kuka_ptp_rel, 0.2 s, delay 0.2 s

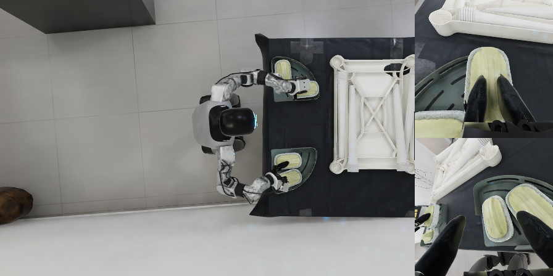R joints -7 -45 -42 -19 111 67 -34, 275 -247 122, 78 25 -57, -12 -84 -54, 77. L joints -52 29 -5 3 -65 59 40, 412 137 81, 75 -4 -66, 1 -100 8, 13. Camera -5 -26 1987, -4 -2 -100, 99 -9 -4

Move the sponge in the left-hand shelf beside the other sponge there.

R: GRIP(78.0)
L: PTP_REL {A1 0.57, A2 -0.19, A3 -0.84, A4 0.97, A5 1.11, A6 -1.64, A7 -1.20}
L: GRIP(0.0)
